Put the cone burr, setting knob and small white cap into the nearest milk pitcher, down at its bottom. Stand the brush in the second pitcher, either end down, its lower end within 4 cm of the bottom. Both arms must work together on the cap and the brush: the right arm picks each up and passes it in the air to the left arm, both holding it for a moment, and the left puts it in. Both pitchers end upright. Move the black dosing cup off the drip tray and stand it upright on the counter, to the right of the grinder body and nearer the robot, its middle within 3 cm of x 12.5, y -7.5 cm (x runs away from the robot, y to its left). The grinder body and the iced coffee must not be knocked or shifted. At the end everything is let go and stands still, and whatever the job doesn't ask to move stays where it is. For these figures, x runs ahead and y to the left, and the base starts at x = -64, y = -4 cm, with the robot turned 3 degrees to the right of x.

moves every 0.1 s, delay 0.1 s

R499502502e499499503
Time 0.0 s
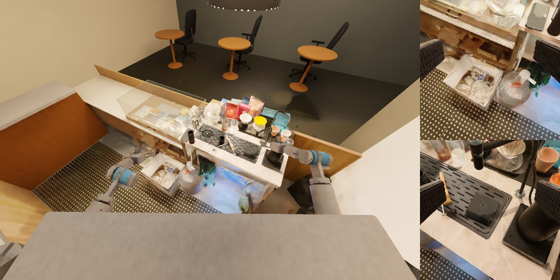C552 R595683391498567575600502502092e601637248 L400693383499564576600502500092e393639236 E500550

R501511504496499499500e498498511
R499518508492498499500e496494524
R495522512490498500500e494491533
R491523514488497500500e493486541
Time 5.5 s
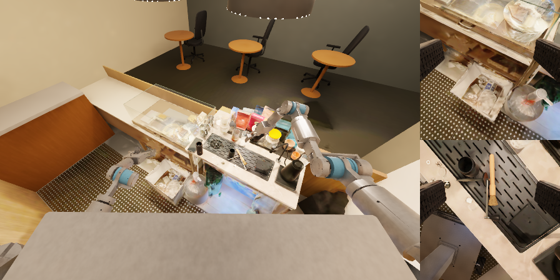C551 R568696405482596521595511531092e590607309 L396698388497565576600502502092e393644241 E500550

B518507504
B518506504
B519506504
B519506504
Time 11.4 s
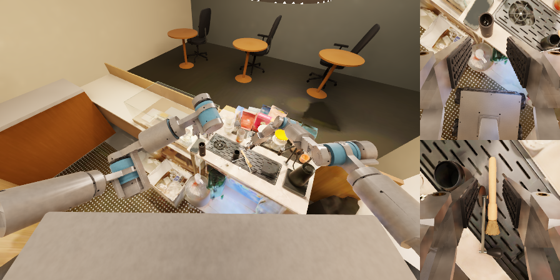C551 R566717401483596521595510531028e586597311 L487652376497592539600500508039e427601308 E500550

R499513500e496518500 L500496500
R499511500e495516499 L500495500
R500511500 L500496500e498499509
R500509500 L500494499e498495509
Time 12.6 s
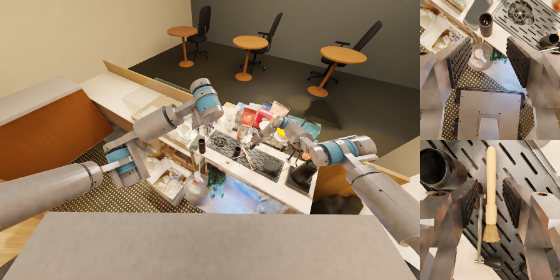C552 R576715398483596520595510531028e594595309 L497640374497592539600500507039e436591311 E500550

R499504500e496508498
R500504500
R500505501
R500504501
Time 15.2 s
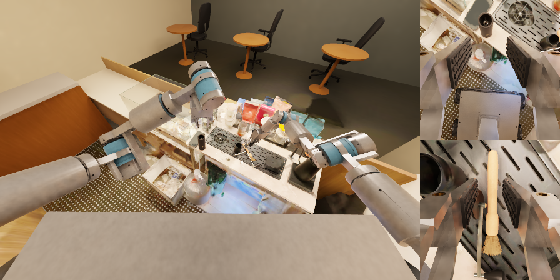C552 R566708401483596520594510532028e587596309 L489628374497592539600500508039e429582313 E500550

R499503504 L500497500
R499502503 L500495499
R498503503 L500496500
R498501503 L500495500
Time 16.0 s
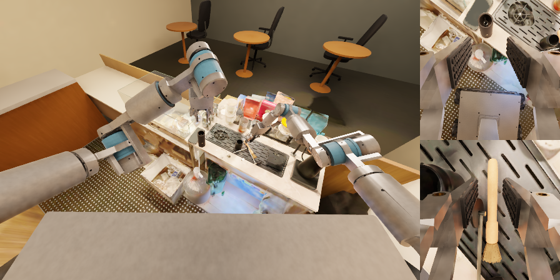C552 R568698404483596520594510532028e591594310 L491618374497592540600500508039e433576315 E500550

R499504501 L500495500
R500505501 L500497500
R500504501 L500496500
R499504501 L500496500
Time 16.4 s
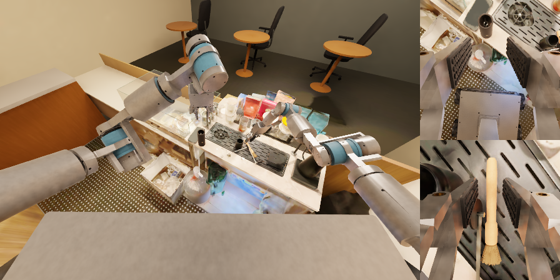C552 R566697405483596520594510532028e590594311 L490614375497592540600500508039e433573315 E500550

R499504501 L500497500
R500506501
R500504501 L500498500
R499504501 L500497500
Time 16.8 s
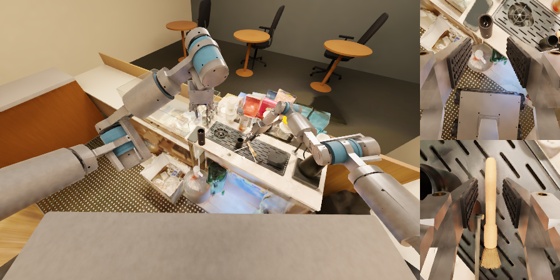C552 R568698410483596521595510531028e591595316 L492614381497592540600500507039e434574322 E500550

R499504501e499504502 L500497500
R500506501
R499504501 L500497500
R499504501 L500497500
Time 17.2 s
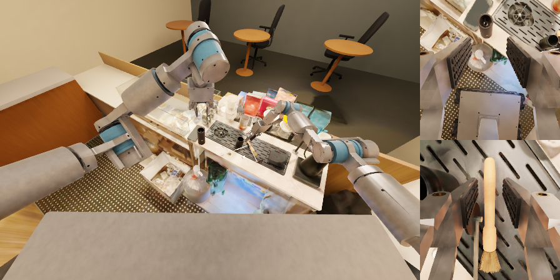C551 R564695406483596520594510532028e587591312 L488609375497592540600500509039e432570316 E500550

R499504501e501508501 L500497500
R500506501 L500499500
R501504501 L499498499
R499503501e501508501 L500497500
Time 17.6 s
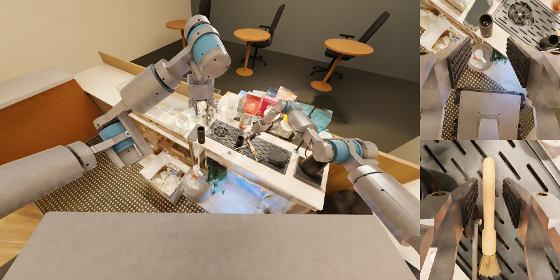C551 R568695406483596521595510531028e590591312 L491608375497592539600500508039e436569317 E500550

R499506500 L500498500
R500504500 L500497500
R500504500 L500497500
R500504500 L500497499
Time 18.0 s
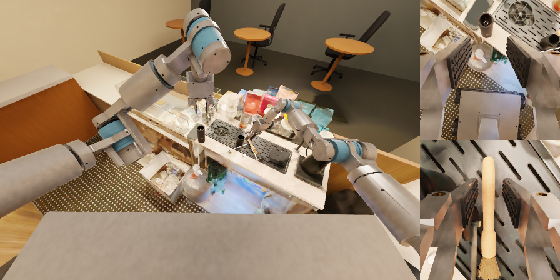C552 R568696406483596521595510530028e590592311 L492607375497592539600500507039e436569317 E500550

R500504501 L500498500
R500503501e501508501
R500505500
R500504500
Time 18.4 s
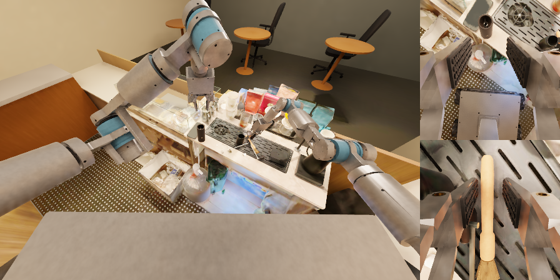C552 R570690402483596520595510530028e592587307 L494599372497592540600500507039e438562313 E500550

R500500500 L499497500
R500500500 L500497500
hold
hold
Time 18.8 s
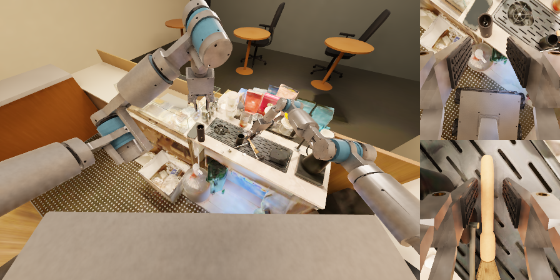C552 R570690402483596521595510530028e592587307 L494599371497592539600500507039e438562313 E500550

R506500501500500500495
R511500501500500500495
R509500495
R506501489
R505502486
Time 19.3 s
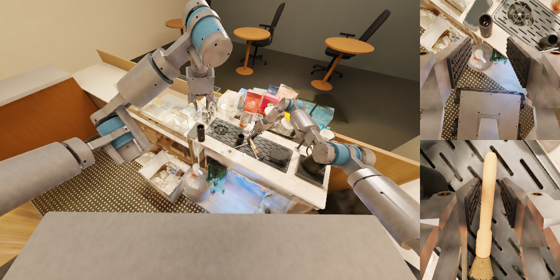C552 R573690400483596521595510531024e593592305 L494599371497592539600500507039e438562313 E500550

R503503489
R501503496499500500486
R500501499500500500486
R501500500500500500492
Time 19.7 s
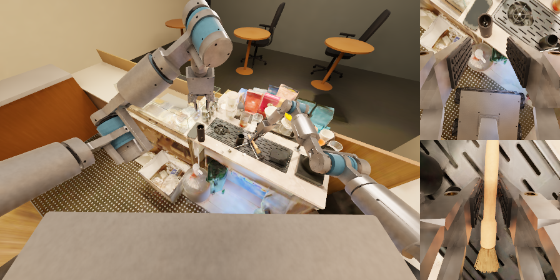C552 R575690398484596521595509531016e593598302 L494599371497592539600500507039e438562313 E500550

hold
R499500500500500500495
R499501500500500500495
R501484501500500500504
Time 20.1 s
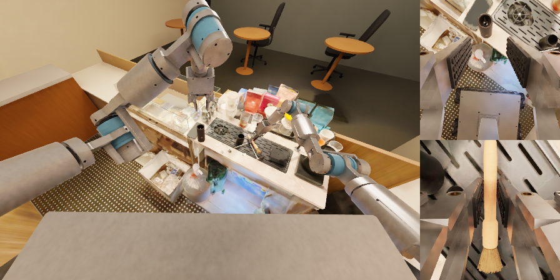C552 R575690398483596521595510531015e593598302 L494599371497592539600500507039e438562313 E500550

R502466504
R500456504
R499452503
R490455495
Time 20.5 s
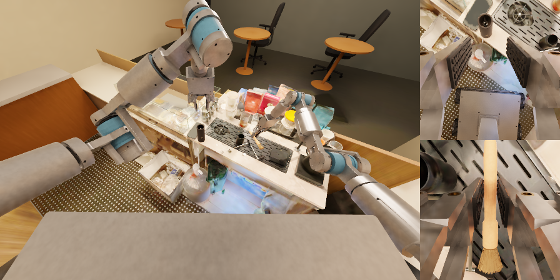C552 R575674398483597520595510531015e592596302 L494599371497592539600500507039e438562313 E500550

R481459487
R479464485
R481467486
R489482492
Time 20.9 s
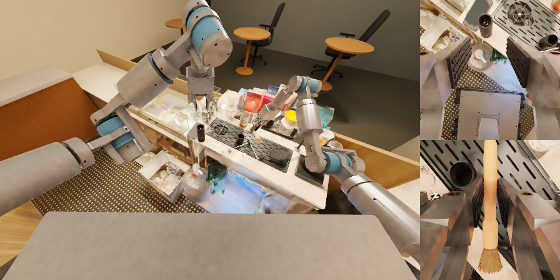C552 R568658394483596520595510530015e588596302 L494599371497592539600500507039e438562313 E500550

R497496499e493500499
Re495499499
hold
hold
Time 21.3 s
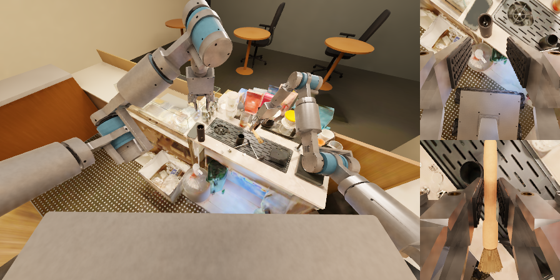C552 R566655392483597520595510531015e586596302 L494599371497592539600500507039e438562313 E500550

hold
hold
hold
R502502500500501499500e499502499
R507507501501504496500e498506497
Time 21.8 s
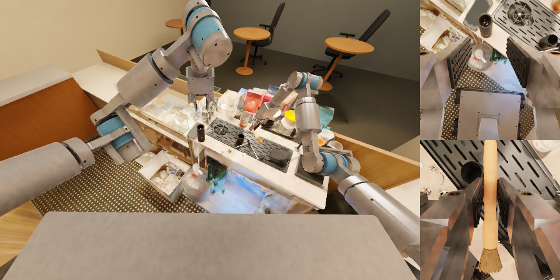C552 R566656392483597520595510530015e586597302 L494599371497592539600500507039e438562313 E500550

R513514503503507491500e496511493
R519519504504509487500e494516490
R522519505507510485500e492519487
R522516507510511483500e491524482
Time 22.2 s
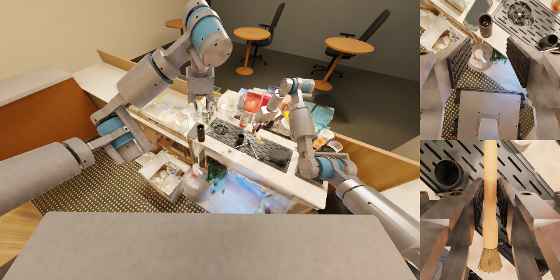C552 R573662394501597526598494519014e584602298 L494599371497592539600500507039e438562313 E500550

R517511508514512482500e490525479
R509502509518510483500e490527476
R497494509521507485500e490527473
R483485509524504487500e490526471
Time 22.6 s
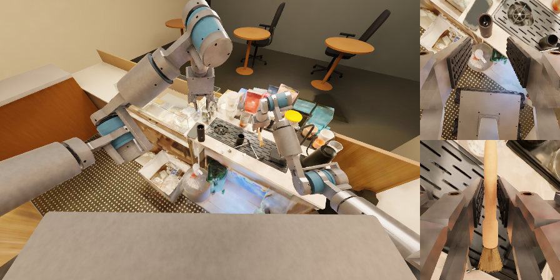C552 R579663398533581548594465493015e579614287 L494599371497592539600500507039e438562313 E500550

R466477506526501491500e490525469
R448471501528497495500e490524467
R433466493529493499500e491523465
R421462484527489503500e492520465
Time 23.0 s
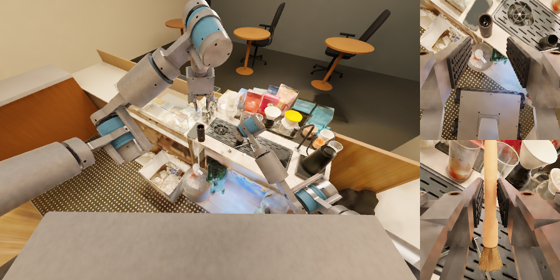C552 R562652400539555574591463480015e575623276 L494599371497592539600500507039e438562313 E500550

R413459475525487507500e493517467
R411460466523486510500e493514469
R413462458520485511500e494512470
R420463454517485512500e495510473
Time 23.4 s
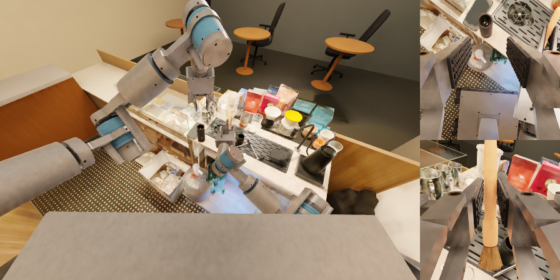C552 R525635389518526595597481486015e572630262 L494599371497592539600500507039e438562313 E500550

R431467456513486511500e496507478
R446472461509488509500e496505482
R461480469506491508500e497504487
R478489481504495505500e498502493
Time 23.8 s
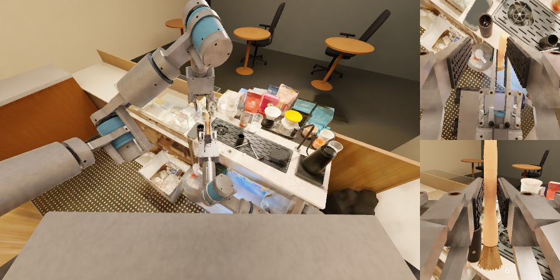C552 R498621372497509600600498504015e570633253 L494599371497592539600500507039e438562313 E500550

R493496493e499501498
hold
hold
hold
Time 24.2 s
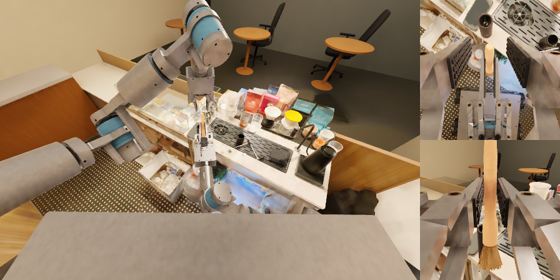C552 R494619369493506600600500507015e570633252 L494599371497592539600500507039e438562313 E500550

hold
L500506500501500500500
L499510500
L500510500502499501500
L500509501
L500508501501500500500e494504502
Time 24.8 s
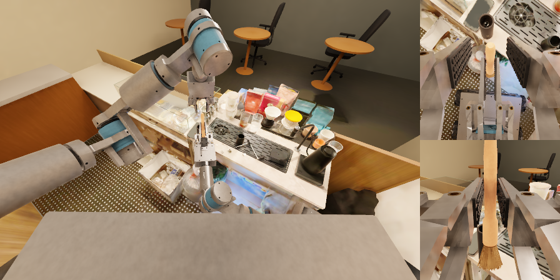C552 R494619369493506600600500507015e570633252 L494602371496591541600501508039e438564313 E500550

L500508500502500500500e493505502
L499506500
L499506500
L500505501
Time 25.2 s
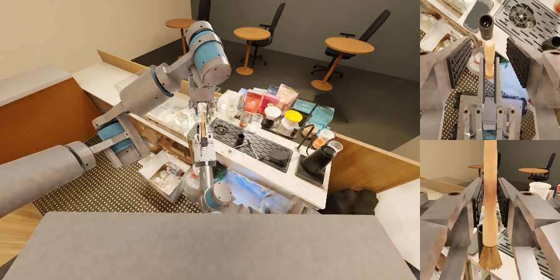C552 R494619369493506600600500507015e570633252 L494605371496590543600501508039e436566314 E500550

L500505501501500500500
L500505500
L500505500
L500504501501500500500
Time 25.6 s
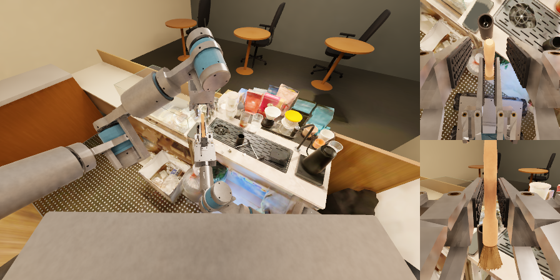C552 R494619369493506600600500507015e570633252 L494607372496590544600500508039e435568314 E500550

L500504501
L500504500
L499503500501500500500
L499503500
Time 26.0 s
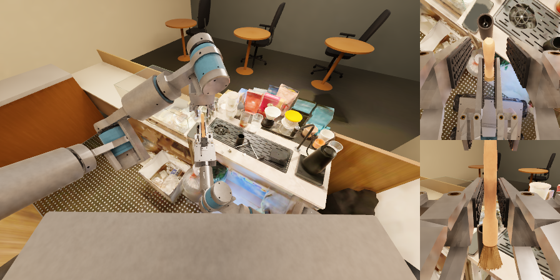C552 R494619369493506600600500507015e570633252 L494608372496589545600500508039e435569313 E500550

L500504500
L500504500501500500500
L500504500
L500504501
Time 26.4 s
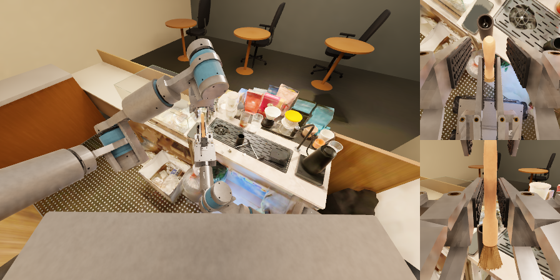C552 R494619369493506600600500507015e570633252 L494610372496589546600500507039e435571313 E500550

L500503501501499501500
L500502500501499501469e503505498
L500501500500500500469
L500501500500500499481
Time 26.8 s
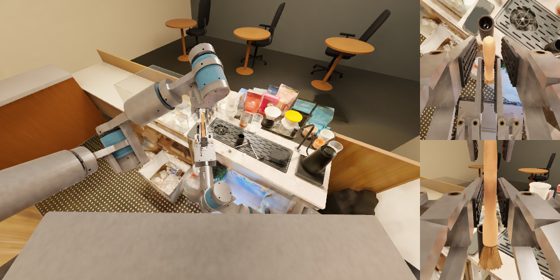C552 R494619369493506600600501507015e570633252 L494611372496588547600501508015e435572313 E500550

L499500500500500500494
L500500500500500500494
L501501500500500500494
L500501500
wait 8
R500500500500500500521
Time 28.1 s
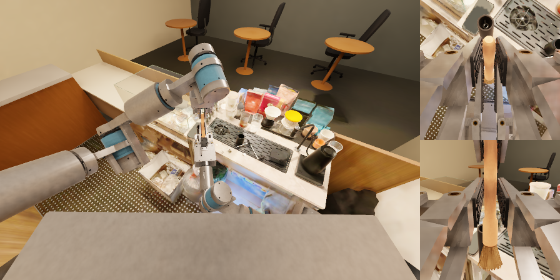C552 R494619369493506600600501507015e570633252 L494611372496588547600501508015e435572313 E500550

R500501500500500500521
R500501500500500500515
hold
hold
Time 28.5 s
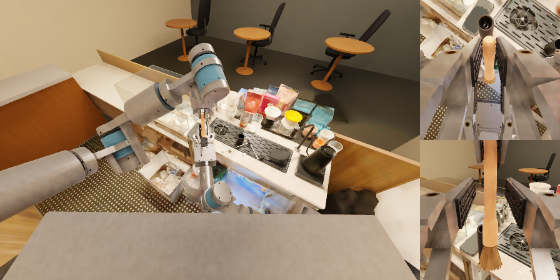C552 R494619369493506600600500507034e570633252 L494611372496588547600501508015e435572313 E500550

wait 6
L499493509
L498486519
L498482522
L498482522
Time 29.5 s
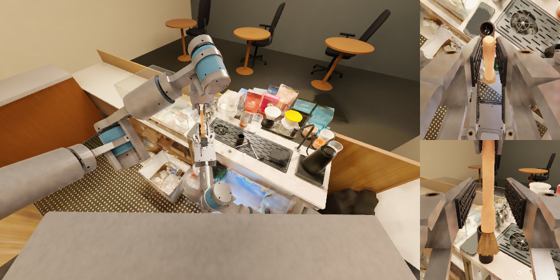C552 R494619369493506600600500507034e570633252 L493608377495588547600501508015e435569314 E500550

L499490512
L500496503
hold
hold
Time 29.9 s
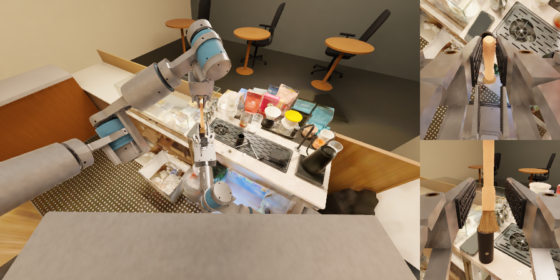C552 R494619369493506600600500507034e570633252 L493604382495588547600501508015e435564314 E500550

L498502501499500499490e497503500
L493507504498501497490e491509501
L486514509496501495490e484517502
L477520514495501493490e477523502
L467524519495501491490e470530500
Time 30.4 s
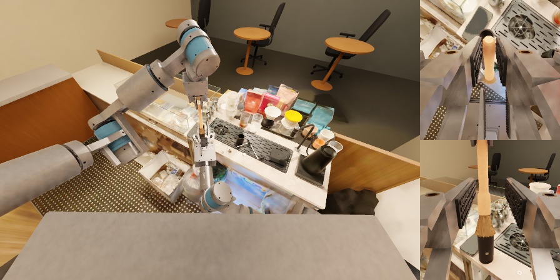C552 R494619369493506600600500507034e570633252 L489608384501590543600496506015e431569315 E500550

L455527523495501490490e464535497
L442529526497499489490e459539493
L426531528500497489490e454542488
L410531527502496490490e452543482
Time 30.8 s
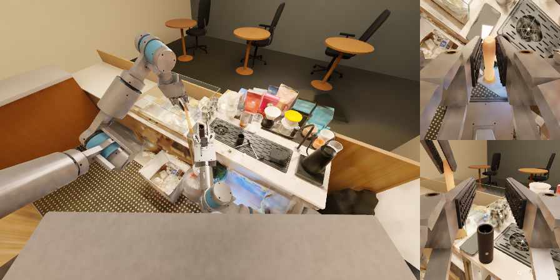C552 R494619369493506600600500507034e570633252 L468619395516591538598481505015e415583313 E500550

L394531524504493493490e451541477
L380527518506491496490e452537472
L368524509508491500490e453535467
L361518498510490504490e454531464
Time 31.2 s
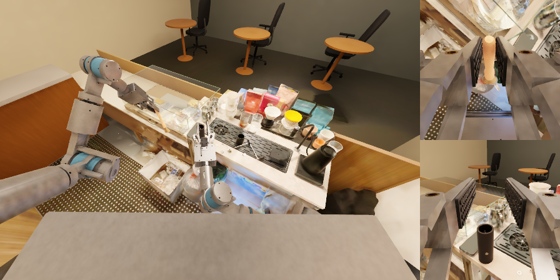C552 R494619369493506600600500507034e570633252 L421630405520586547595472511015e394600303 E500550

L357510487510489508490e456525462
L359503476509488510490e460519462
L368494468508489512490e465515464
L382487463507491514490e470510467
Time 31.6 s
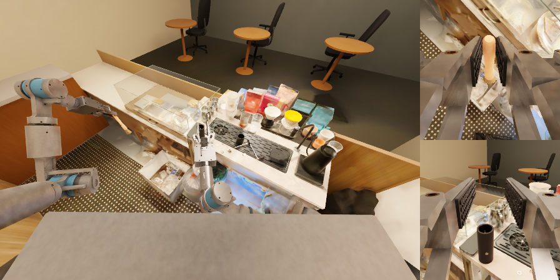C552 R494619369493506600600500507034e570633252 L361633400502579561596481522015e376610288 E500550

L399483462506492514490e474507470
L421482466504493512490e480504476
L444485474502495509490e486502484
L468491484501498505490e492501491
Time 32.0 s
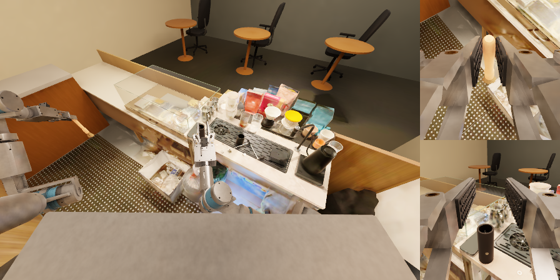C552 R494619369493506600600500507034e570633252 L319625385479572566595498532015e366613277 E500550

L489497494e498501496
L498500499
hold
hold
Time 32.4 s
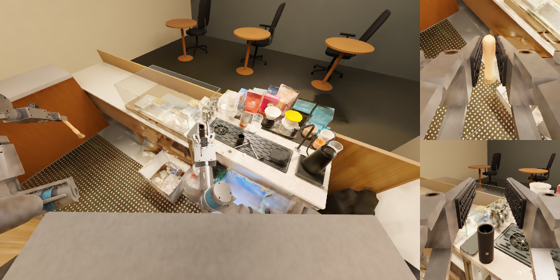C552 R494619369493506600600500507034e571634251 L315624383478571567595499532015e365613275 E500550

hold
R505507502498501500500e501501499
R517525506493502499500e507503497
R534547510488503498500e516506494
R549564510484504498500e524508491
R561575507480505498500e530509489
